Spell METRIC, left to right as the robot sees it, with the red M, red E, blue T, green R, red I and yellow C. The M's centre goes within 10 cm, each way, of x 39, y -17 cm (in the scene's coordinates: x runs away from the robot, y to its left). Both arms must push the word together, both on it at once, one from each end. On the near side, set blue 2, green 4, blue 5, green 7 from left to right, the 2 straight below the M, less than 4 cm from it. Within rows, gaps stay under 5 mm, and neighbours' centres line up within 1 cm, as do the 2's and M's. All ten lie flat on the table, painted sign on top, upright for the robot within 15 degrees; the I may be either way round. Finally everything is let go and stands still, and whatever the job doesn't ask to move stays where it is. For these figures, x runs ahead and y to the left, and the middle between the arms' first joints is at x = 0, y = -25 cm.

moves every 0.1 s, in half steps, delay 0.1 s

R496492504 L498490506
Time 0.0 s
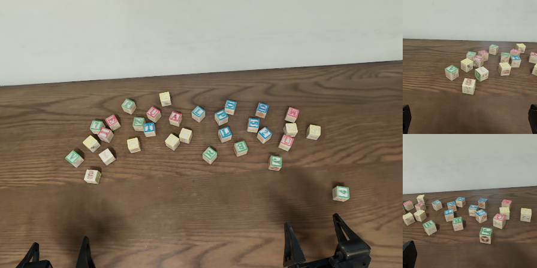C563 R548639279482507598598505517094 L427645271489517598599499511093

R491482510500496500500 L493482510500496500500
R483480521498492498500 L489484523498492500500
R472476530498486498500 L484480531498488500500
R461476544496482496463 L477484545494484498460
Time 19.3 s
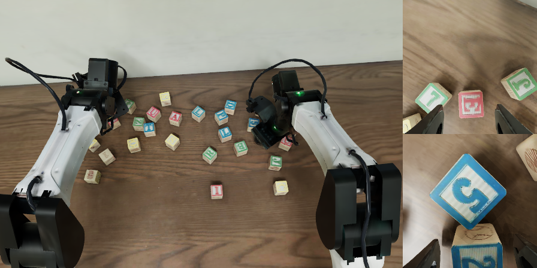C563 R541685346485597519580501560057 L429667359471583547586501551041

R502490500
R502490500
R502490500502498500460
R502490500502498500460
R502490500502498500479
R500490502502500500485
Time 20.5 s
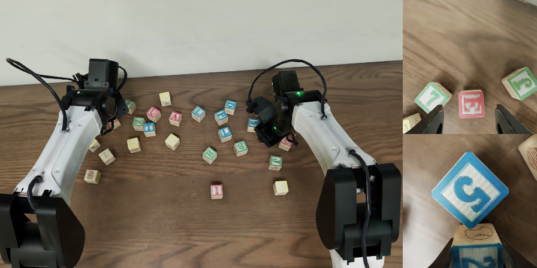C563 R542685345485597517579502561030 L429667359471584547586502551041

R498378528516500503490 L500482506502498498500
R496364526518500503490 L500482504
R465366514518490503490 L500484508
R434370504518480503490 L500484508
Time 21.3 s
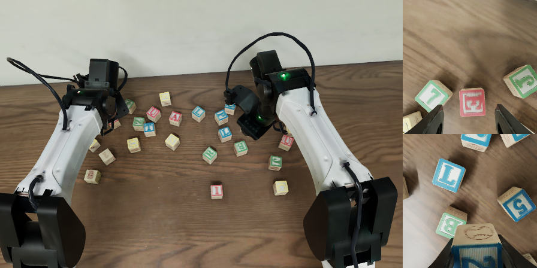C563 R523665340482597515567501574030 L429668359471584545586502551041

R335456402506442506490 L498494504
R342458399508442508490 L498500502502498498500
R350464387506442508490 L498506498
R355468381505442510490 L498512494498496500500
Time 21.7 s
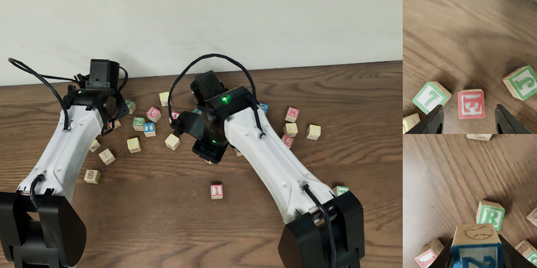C563 R496664324479597508540502592030 L429669359471584545586502551041

R367476370505442510490 L498502496500496500500
R374482362505442510490 L498488500506496498500
R399490374504448508490 L498506498504496498500
R416496389503456510490 L498520496
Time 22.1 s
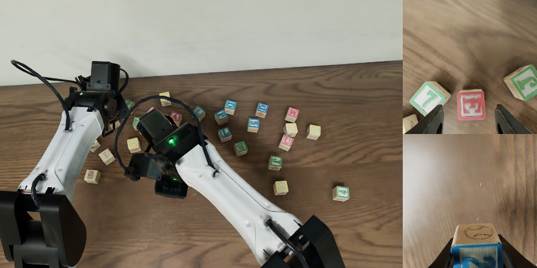C563 R476666305476597501512502599030 L429670359471584545586502551041

R450508431502472508490 L498506500504498500500
R474516460500484506490 L500492502
R491514489502496504490 L500486502
R502514506502502500490 L500484502
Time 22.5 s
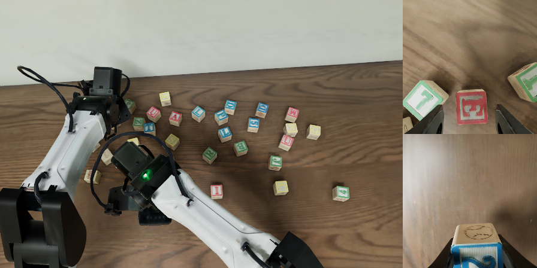C563 R466671291475597497493502600030 L429674359471584545586502551041

R502504506 L500484502
R500500506 L500484502
R500500504 L500484502
R500500504 L500484502
R502500504 L500484502
R502500504 L500484502
R502500504 L500484502
R500498504 L500484502
R500500504 L500484502
R500498506 L500484502
R500498504 L500484502
R500500504 L500484502
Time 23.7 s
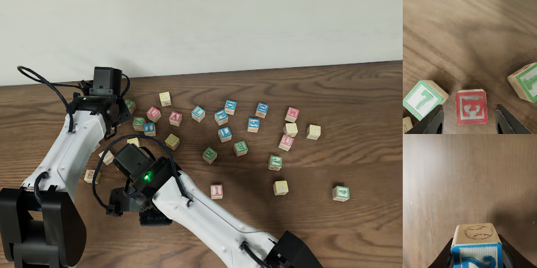C563 R466673291475597497493501600030 L429674359471584545586502551041

R500498504 L498486502
R500498504 L498484502
R502530502498504498490 L500514500502494502500
R504560498496506496490 L502542496500488504500
R506578496496506494490 L500560494500490504500
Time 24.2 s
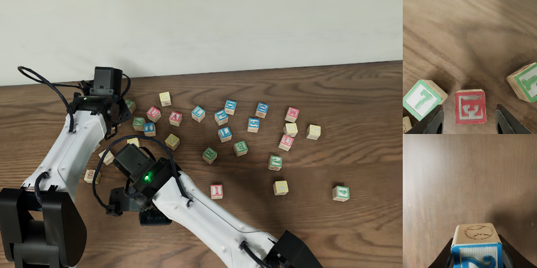C563 R466674291474597498493500600030 L430674359471584546585501552041

R508586492494506492490 L499578490496492504500
R504556496496502496490 L493572488492494502500
R496524500500500500490 L490554491494496500500
R494506502 L492536494
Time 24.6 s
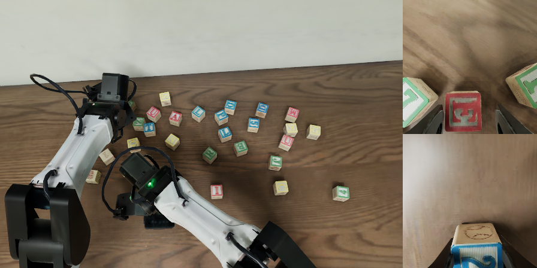C563 R466684291476597497494502600030 L431679360469583547584500555041

R496504500 L492530494
R498504498 L492530492494498502500
R498504498 L492530492494498502500
R498504498 L492530492494498502500
R498504498 L492528492494498502500
R496502498 L492528492
R496502498 L492528492
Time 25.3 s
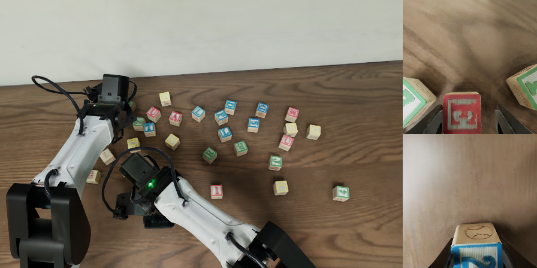C563 R466684291476597498494501600030 L431680360469582547583500555041

R498502498 L492526494
L492526494
R498502498 L492524494
R498502498 L492522494
R496502498 L492522494
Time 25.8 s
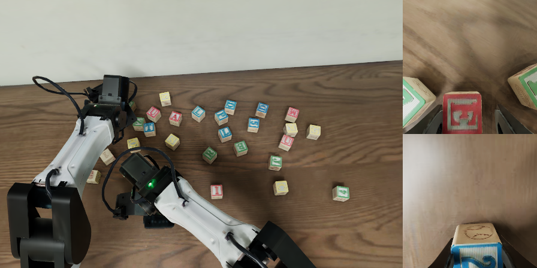C563 R466684291476597498494501600030 L431681360469583547583500555041

L492520494
L492522494
L492522494
L492522494
L492522494
L492520494
L492522494
L492522494
L488510493498498500500
L484498495502498500500
L482506493
L484508491
L486498495
L486488497
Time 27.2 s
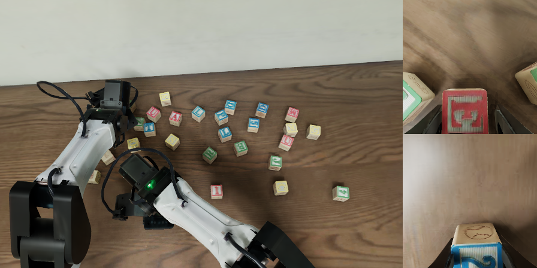C563 R466685291476597497494501600030 L431684359469583547583500555041

R500500502500500500528 L488480501504500500474
R500500502500500500528 L486480501504500500474
R500500502500500502518 L486480501504500500487
L488480501502500500487
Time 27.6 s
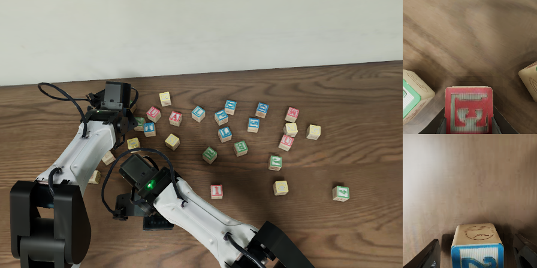C563 R466685291476597497494501600056 L431685358469583546583500555028

L488480501502500500487
L488478501
R496472506504500504500 L488462507504500500490
R489446511506500506500 L487446513508500500490
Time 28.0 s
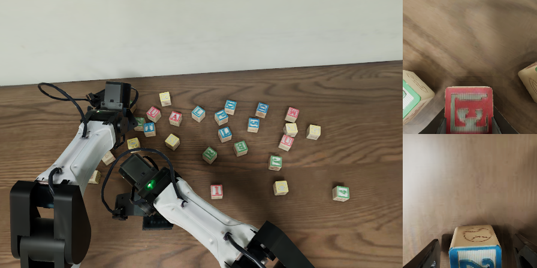C563 R466685291475597498494501600057 L431685358469583546583500555028

R487426511506500506500 L489426517508500500490
R485406515508500508500 L489406521510500501490
R485386515509500511500 L489382523512500499490
R489370513509502511500 L489372517512500499490
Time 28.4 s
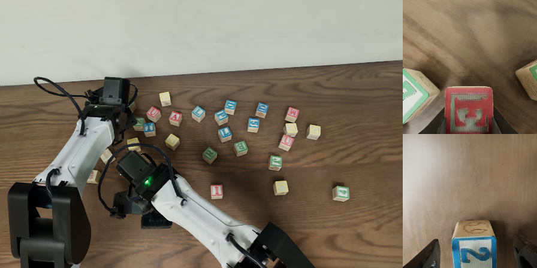C563 R465682291476597497494502600057 L431682358469584544583502555028

R520364539512518509500 L498388494510496501490
R548370563514532507500 L509404475508492500490
R611404583510560497500 L521416447506482500490
R667434598507582486500 L530434426506474502490
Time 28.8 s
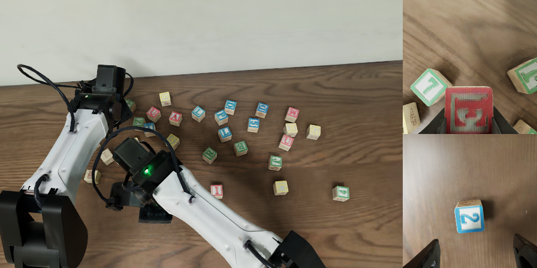C563 R469668294477597498502502600057 L431670355468584543582503557028

R699452588501596482500 L535448414506468502490
R710464570497602482500 L527456407508462502490
R704470546497604484500 L516462405510458503490
R701472530497604484500 L508466404510456503490
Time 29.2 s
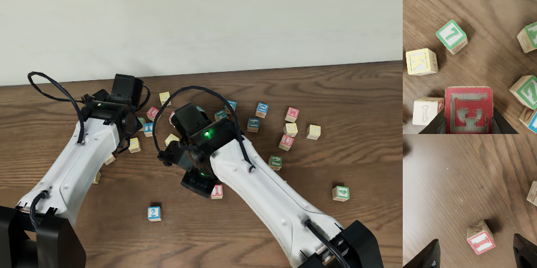C563 R499664308487599505549502587057 L438666341461585536574505567028

R694476507495604486500 L508474402510456503490
R691484493493604488500 L508482402512458503490
R675498480495600490500 L505496408512460503490
R660508477496596492500 L505504412512460501490
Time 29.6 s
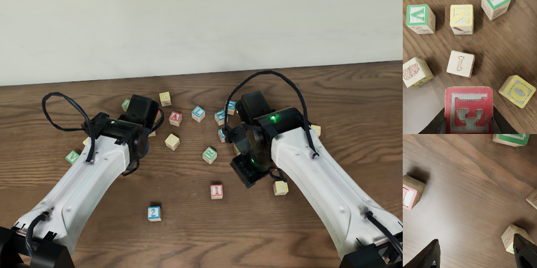C563 R530665310497600503587501549057 L441666324454584528560506580028

R614518477498574494500 L499520440512468501490
R577524482500554494500 L498532464512476501490
R535520486500528498500 L495522488510484501490
R509516490498512500500 L494506500508490500490
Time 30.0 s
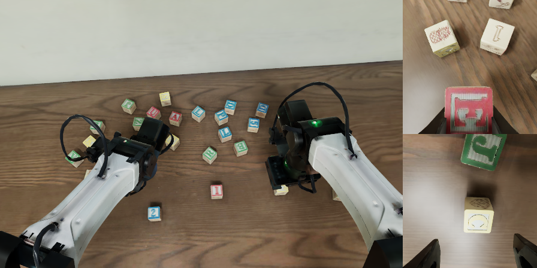C563 R547670307500600499599500516057 L442671314450584523549505587028

R504504496 L494498504506494502490
R506502496 L494498502
R506502496 L494498502
R506500496 L494500502
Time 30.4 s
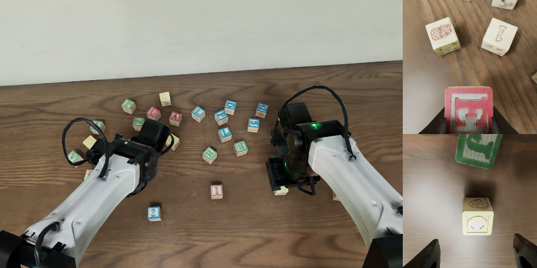C563 R547672307500600499599500512057 L442672314450584523546502589028

R506500496 L494500502
R506500496 L494500500
R506500496 L494500500
R506500496 L496500500
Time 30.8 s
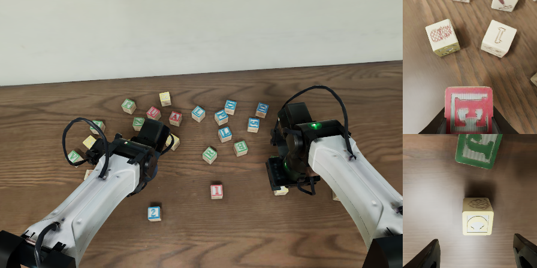C563 R547672307500600499599500512057 L442672314450583524545502589028

R506502496 L496500500
R506502496 L496500500
R506502496 L496502500
R506500496 L496500500
R506500496 L496502500
R506500498 L496502500
R504500498 L496502498
R504500498 L496502500
R504500496 L496502498
R504500498 L496502498
R504500498 L496502498
R504498498 L496502498
R504498498 L496502498
R504498498 L496502498
R504498498
R504498498
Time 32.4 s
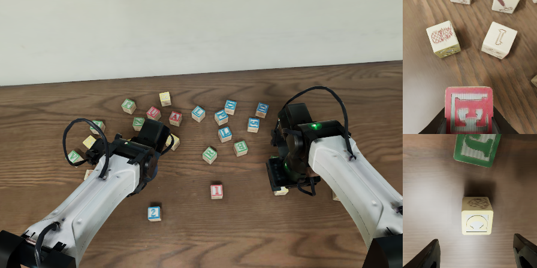C563 R547672306500600498599500511057 L442672314449583524545502589028

R504498498
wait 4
R504524498500506500500 L504526496498502500490
R506550494498514502500 L508552494
R506564492496512502500 L509572490
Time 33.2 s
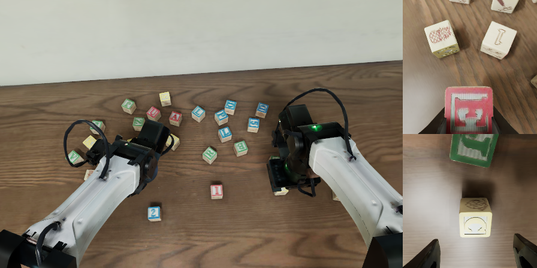C563 R548674306500600499600500510057 L442673315449582525545501589028

R504568492494508500500 L507582488492502502490
R500556492494504500500 L507566490494502502490
R498540494 L504546492
R498522496 L506524494
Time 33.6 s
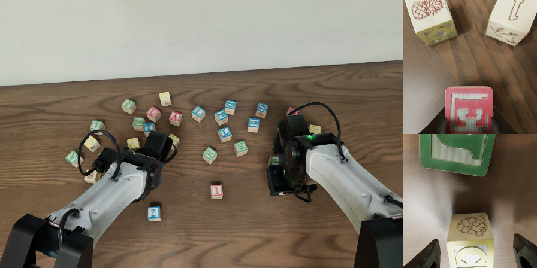C563 R549683305500600498600500505057 L442684314449583524546502589028

R498516500 L506512496
R498512498498500500460 L506510496496500502523
R498512500498500500460 L506510496496500502523
R498512498496500500479 L506510498498500500515
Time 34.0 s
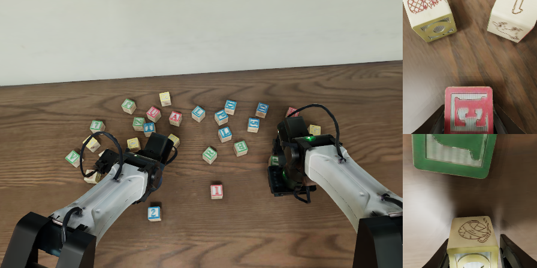C563 R549684305500600498600500505033 L442685314449582524546502589042

R498512498496498500486 L506506502
R498512498496498500486 L506508498
R498512498496498500486 L506508498
R495486512504500500490 L509480511502500498500
R495460524510500503490 L515452523508500494500
R494440526510500503490 L516428527510500495500
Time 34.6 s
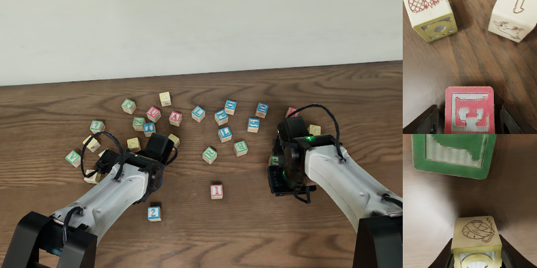C563 R549684305500600498600500505030 L442685313448582524546503589050

R494420530510498503490 L516408529512502495500
R494396534514498503490 L515386525512502495500
R492382534518498503490 L515368523514502493500
R474384531518474503490 L519378545510518493500
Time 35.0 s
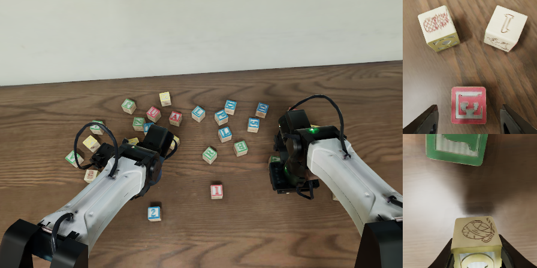C563 R549677305501600495600500505030 L442676314448582523546504589050

R454394529518450503490 L524396566507532490500
R434432524512416503490 L531434594501554490500
R415460519506390502490 L536462612495570490500
R409472515506376502490 L537484616490582493500
